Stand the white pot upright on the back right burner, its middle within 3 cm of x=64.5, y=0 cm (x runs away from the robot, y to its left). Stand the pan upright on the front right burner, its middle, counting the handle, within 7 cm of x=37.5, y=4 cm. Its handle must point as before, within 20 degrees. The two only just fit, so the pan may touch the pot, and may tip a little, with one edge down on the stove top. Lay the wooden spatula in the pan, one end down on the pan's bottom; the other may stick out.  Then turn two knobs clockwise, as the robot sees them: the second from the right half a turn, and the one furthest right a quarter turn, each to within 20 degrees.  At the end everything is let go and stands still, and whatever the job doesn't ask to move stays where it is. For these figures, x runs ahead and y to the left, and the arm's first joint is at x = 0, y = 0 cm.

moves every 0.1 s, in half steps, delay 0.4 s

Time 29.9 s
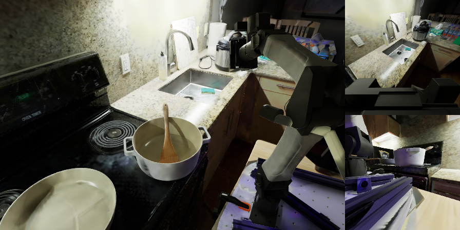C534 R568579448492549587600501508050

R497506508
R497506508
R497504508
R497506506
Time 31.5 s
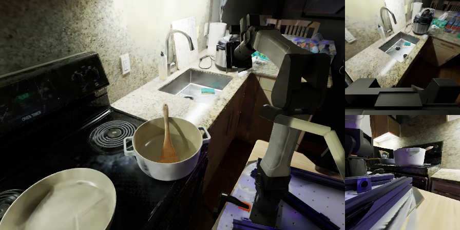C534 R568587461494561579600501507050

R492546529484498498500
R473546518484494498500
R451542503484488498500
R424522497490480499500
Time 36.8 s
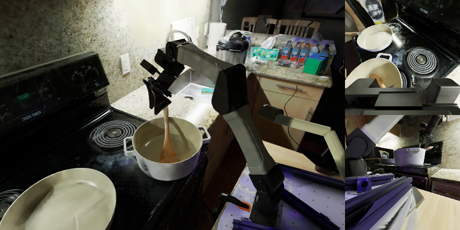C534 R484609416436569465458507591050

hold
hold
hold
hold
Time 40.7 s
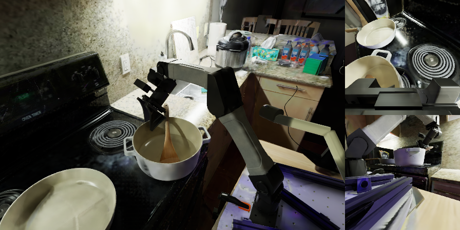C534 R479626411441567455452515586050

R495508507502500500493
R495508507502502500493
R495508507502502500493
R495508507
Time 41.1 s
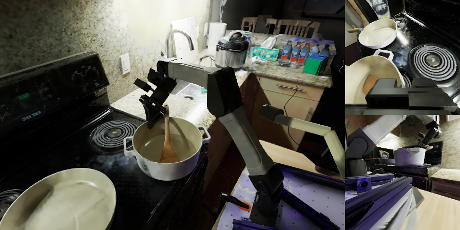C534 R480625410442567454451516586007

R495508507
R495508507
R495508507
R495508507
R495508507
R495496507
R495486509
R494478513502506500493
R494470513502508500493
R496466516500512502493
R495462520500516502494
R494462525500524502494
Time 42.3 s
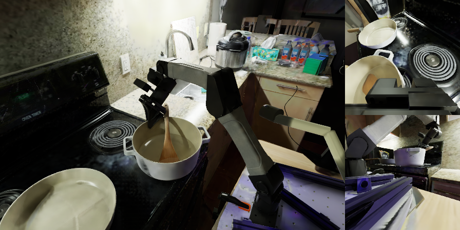C534 R479625411443568454451516586007

R494460531499530504494
R492462541499536506493
R493462550501540506493
R495462552503544506493
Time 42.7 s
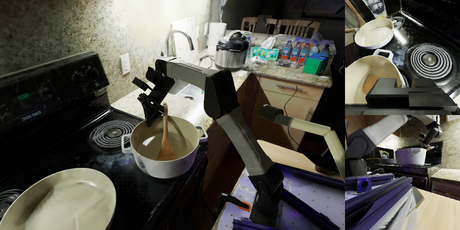C534 R478625413442569457455516588007

R494464554505546507492
R494464556507546505492
R494464558507546505492
R494464558507548505492
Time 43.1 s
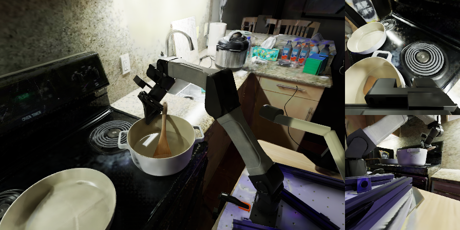C534 R477624418437569464468519593008

R496464558509548505492
R496464556509548505492
R498466556512548504492
R498466556512550504492
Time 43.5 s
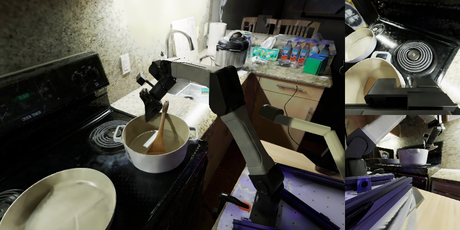C534 R476624423432569476486520597009

R498466556512550504492
R496464554512552504492
R497466552512552504492
R497466550514552504492
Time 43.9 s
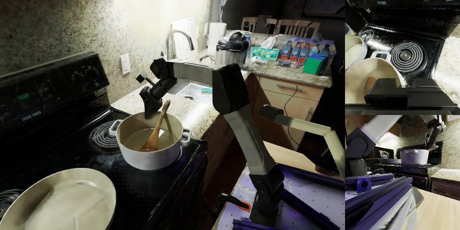C534 R475624427429569488504520598009

R495464548514550504492
R494464546514550504492
R494464544513550506492
R492464539513550506492
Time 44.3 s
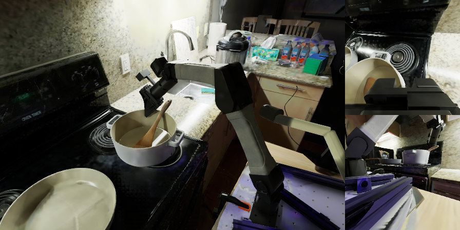C534 R475624432429571503524520595009

R497466536511550506492
R498468530509550505492
R499470524507550505492
R497470520507552505492
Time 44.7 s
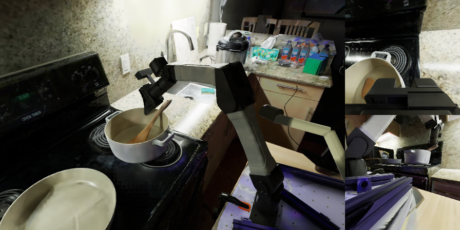C534 R474625436432572518543518589008

R497472518505552505492
R496474516505554505492
R496476514503554506492
R494476511503554506492
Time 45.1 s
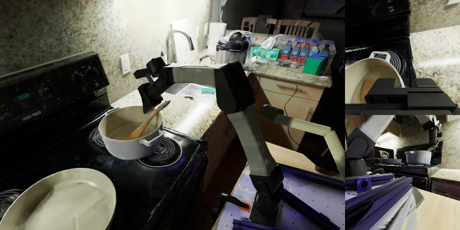C534 R472625439438571532558515580008

R492478513503554506492
R490478513505552507492
R488480514505552505492
R492480515505542505492
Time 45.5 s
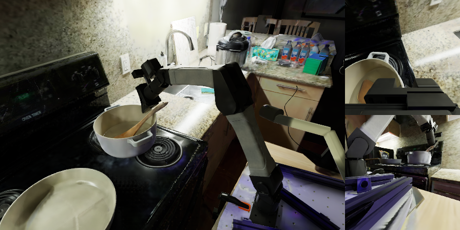C534 R471625440446572545573513567009

R492480515505542507492
R494480513505542505492
R496478514505538505492
R500478516505530505492
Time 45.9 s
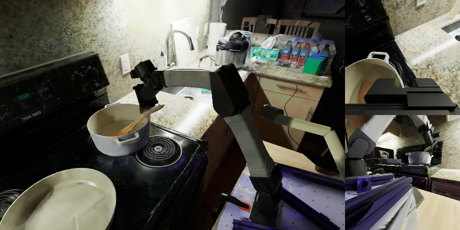C534 R469625439456572554584512552009

R504478517505522505492
R504478515505516505492
R504478515505512505492
R504478515505512505492
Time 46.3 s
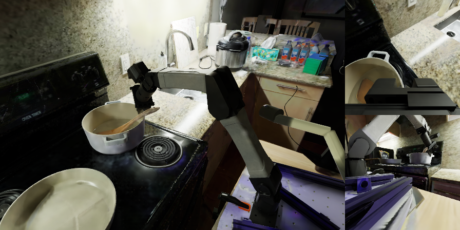C534 R466625439464571560591512541009

R504478515505510505492
R504480515505508505492
R504480515505506505492
R504480515505506505492
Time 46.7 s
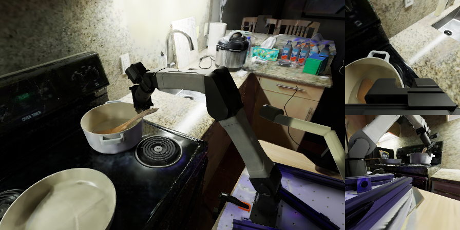C534 R466625438466571561592512537008

R498482514505516505492
R492486511505522505492
R488486510506526503492
R488492510506524503492
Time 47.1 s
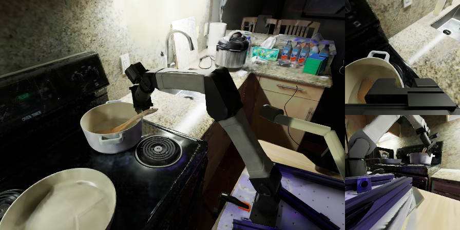C534 R466625438467571562593512536008

R487496506506522503492
R490502503506520503492
R488504500504516503492
R490504501503510505492
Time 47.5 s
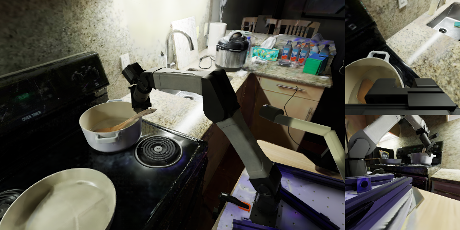C534 R465625439473571564595512528008

R488504502503504505492
R490504501
R490504501
R490504501
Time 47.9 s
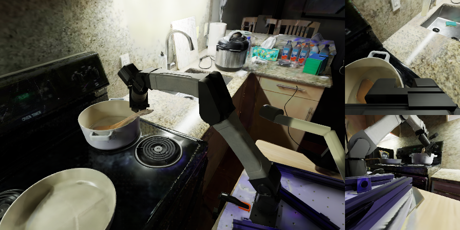C534 R465625439479570568598511519008

R490504501
R490504501
R490504501
R492504501
R492504499
R494504497
R494504497
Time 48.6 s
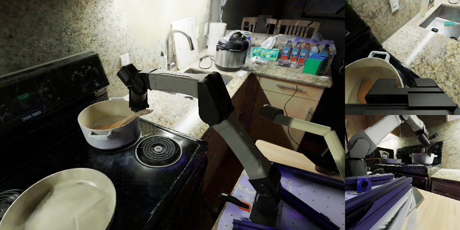C534 R464625439480570569598511517008

R494504497
R497504495
R497504495
R497504495
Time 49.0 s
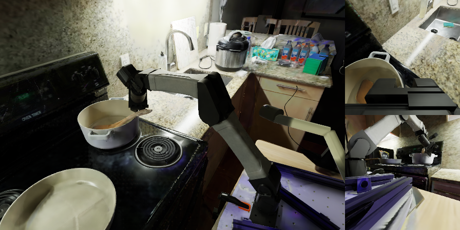C534 R464625440480569570598511517008

R497504494
R497506494
R497504494496498499531
R497504494496498499531
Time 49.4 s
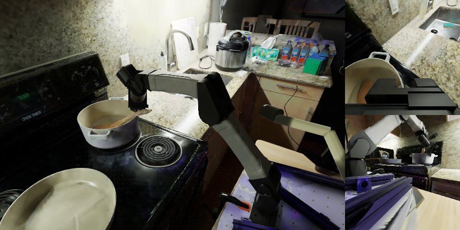C534 R464625440480568570598512516008

R499506494496496499527
R517520482490492486505
R523526477489490480500
R526528475487492478500
R526528475489492480500
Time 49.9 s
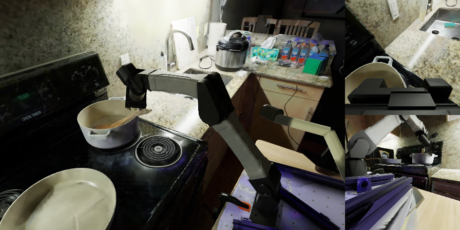C534 R461623442477564573597519514037

R523526479488494482500
R521526483490496484500
R518522486492498487500
R511514491495500493500
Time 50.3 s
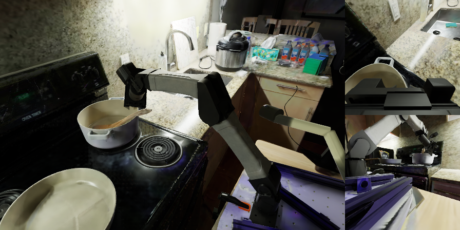C534 R460622442476564573597519516038

R508464483498498498500
R508416471
R501398462500484498500
R498400459498470498500
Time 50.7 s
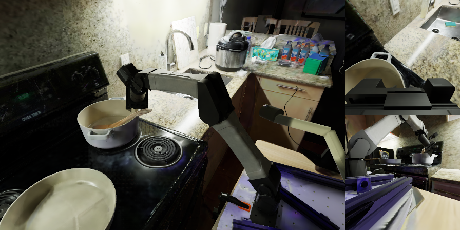C534 R463624440478569570598513517038

R492448454495456491500
R495486453490448484500
R492498456492444485500
R487492464495442489500
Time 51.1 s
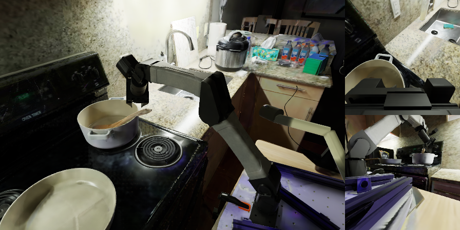C534 R464614438477569569597513520038

R480486471499440496500
R480482473500440498500
R481480477504440501500
R480478481506442501500
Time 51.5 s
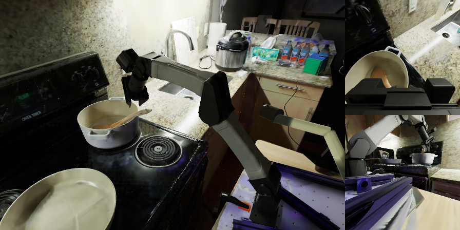C534 R463613432467574558590508542038

R480476483508442503500
R478474483509440507500
R474474484511440510500
R474474486512440512500
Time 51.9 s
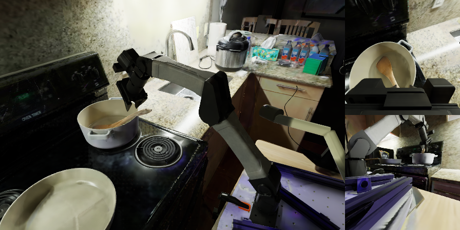C534 R461614428455577545575506566038

R474474486514442512500
R471474488514444514500
R477478491512458512500
R477478493512458514500
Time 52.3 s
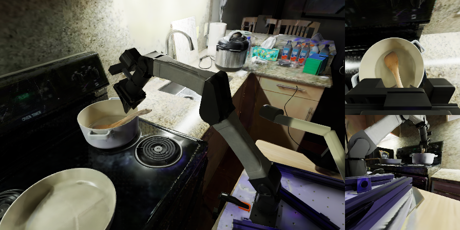C534 R459614425444577531553505584038

R475480494512458514500
R476480497512464514500
R480484501510476512500
R488492500507486507500
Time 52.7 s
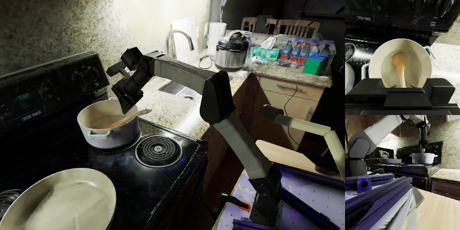C534 R456613423436574518530504595038

R490494503503494506500
R491496505503498505500
R491496507
R493496507
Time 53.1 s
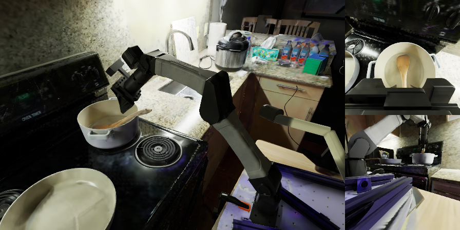C534 R454611422430571510515501599038

R493496507
R493498505
R495500503
hold
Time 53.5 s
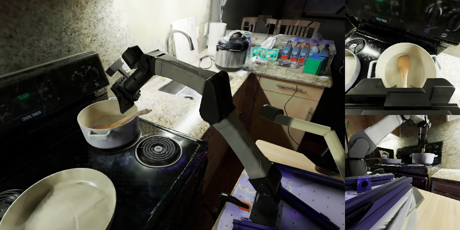C534 R454611421430571509513501599038

hold
hold
hold
hold
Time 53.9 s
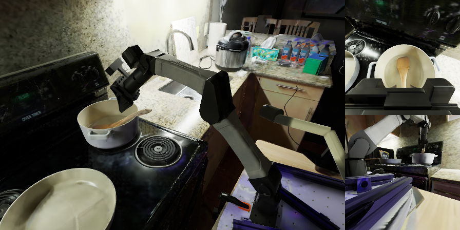C534 R453610422428569510513500599038

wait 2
R494528503498500498500
R485552506499498496500
R485550506
R485560506497498495500
R488556502
R486548502
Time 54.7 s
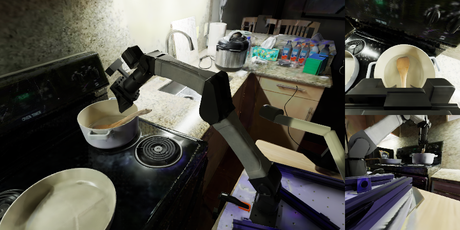C534 R453611422428569510513500599038

R488532500500498500500
R486520502
R486516502
R488516500
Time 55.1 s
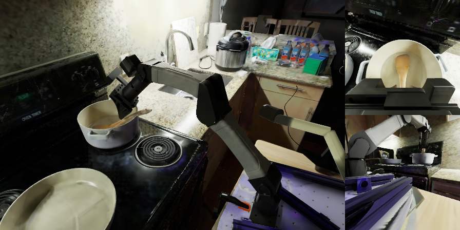C534 R451621424430571508513501599038

R490516499
R494520497
R494518497
R494520497
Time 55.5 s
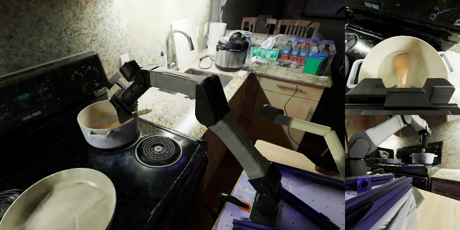C534 R450625424431571508513501599038

R494518497
R494510497
R494504497
R497504495
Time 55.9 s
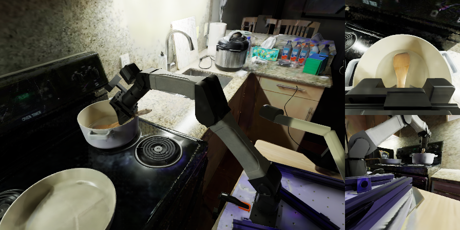C534 R449628425430571508513501599038

R499504494
R499506494
R499504494
R499502494
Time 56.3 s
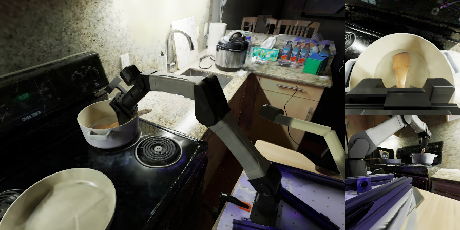C534 R449629425430571508513501599038

R499500494
R499500494
R501500494
R503500494
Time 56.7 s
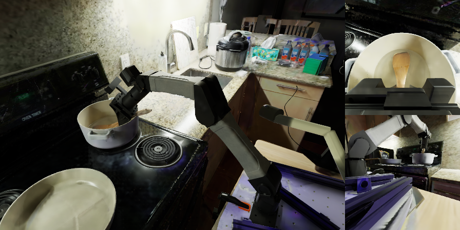C534 R449630425430571508513501599038

R503500496
R503500496
R503500496
R503500496
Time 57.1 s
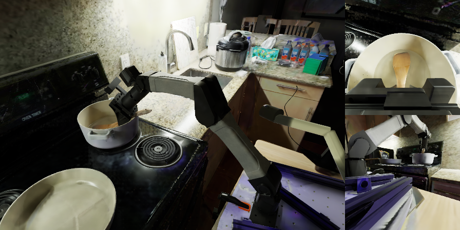C534 R448630425430571508513501599038

R503500496
R505500497
R504500499
R504500499
R504500499
R504500499
R504500499
R504500499
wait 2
R504500499498500498462
R504500501498500498462
R504500501500500498476
R503500505500502498485
R502500502500502498485
R502500502500500498485
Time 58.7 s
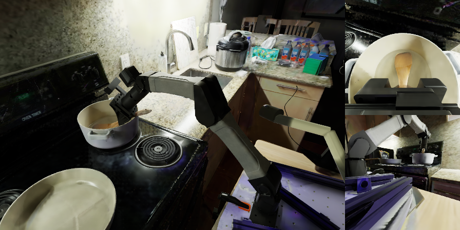C534 R448630424430571508512501599020

hold
R499500506
R495500505
R495502507
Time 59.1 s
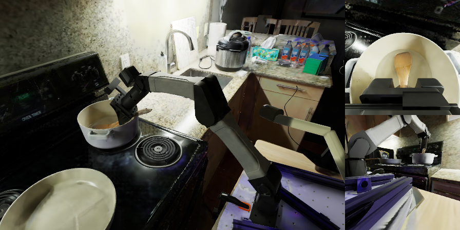C534 R449630424430571507512502599016

R493502507
R491502507
R491502507
R493502507
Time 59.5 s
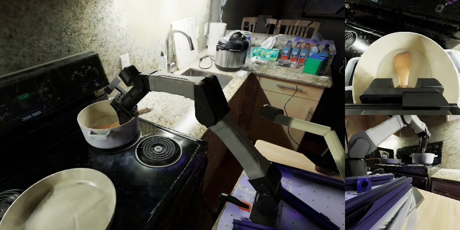C534 R449629423431572507512502599016

R495502505
R495502503
R495502503
R496500501
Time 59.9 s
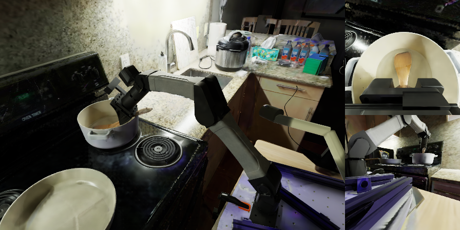C534 R449629424431572507512502599016

hold
hold
hold
R504482501499502504490
R508464499501502506490
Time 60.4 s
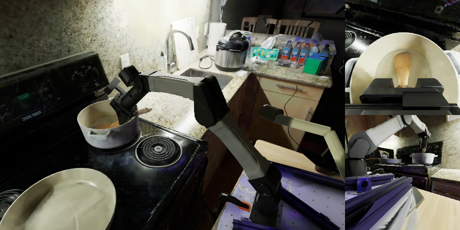C534 R449630424431572507512501599016

R510436497500500512490
R517404494502500516490
R516362484504496529490
R512322471504494541490
R504332474507494539490
R480358455507486537490
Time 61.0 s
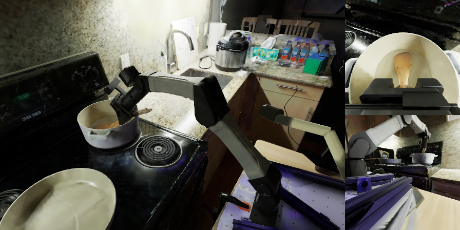C534 R449630424430571507512501599016

R467400433506478529490
R466440410501472518490
R473456419500476512490
R474452414502472512490
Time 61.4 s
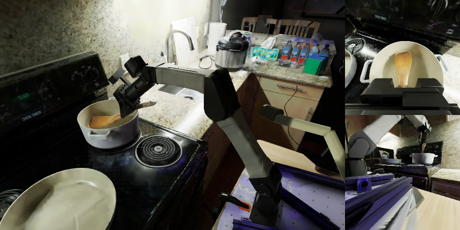C534 R451616422424564507511501599016

R471448401502466514490
R463452374500458514490
R461450373498460514490
R456454350496452516490
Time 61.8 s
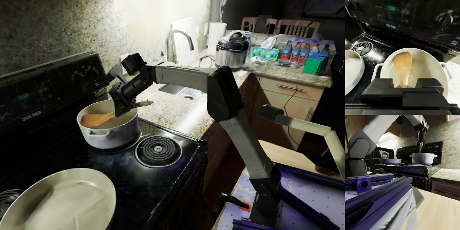C534 R448613416421561503505501600016

R461454359492454515490
R461456345490450515490
R467452364490454517490
R469456350488450514490
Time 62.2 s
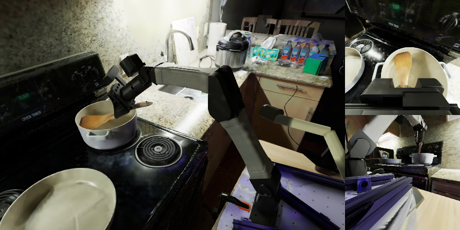C534 R448614413422562504502496600015

R473452365488454516490
R475454349488450514490
R479452360486454514490
R480456344486450514490
